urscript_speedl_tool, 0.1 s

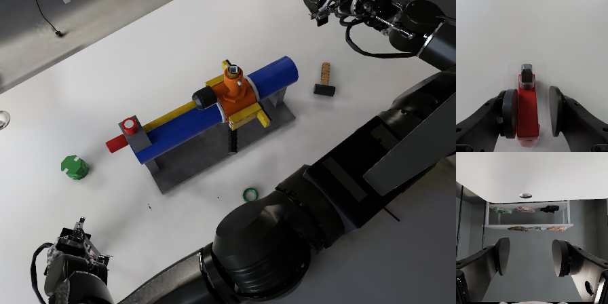R 231 613 676, -44 42 79, -87 1 -49, 60. L -387 815 64, -43 90 11, 24 0 97, 32. Camera 852, 0 93 37, 100 0 0

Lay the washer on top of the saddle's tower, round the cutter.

speedl(in_tool([0.215, 0.110, -0.067, -0.75, 0.28, -0.51]), a=5) # right
rq_move(67) # right
speedl(in_tool([0.085, 0.070, -0.166, -0.35, 0.02, -0.87]), a=5) # left
rq_move(154) # left
